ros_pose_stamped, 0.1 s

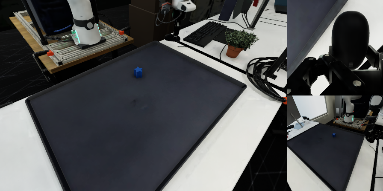R 386 394 67, -1 -1 -100, -63 78 0, 58. Camera 912 -364 469, -50 48 -72, 67 74 3
pose: {position: {x: 0.3855, y: 0.3935, z: 0.0674}, orientation: {x: 0.335, y: -0.942, z: 0.004, w: 0.006}}
gripper: {position: 0.0581}

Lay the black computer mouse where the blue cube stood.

pose: {position: {x: 0.4021, y: 0.3453, z: 0.0871}, orientation: {x: 0.340, y: -0.941, z: 0.001, w: 0.003}}
gripper: {position: 0.0175}
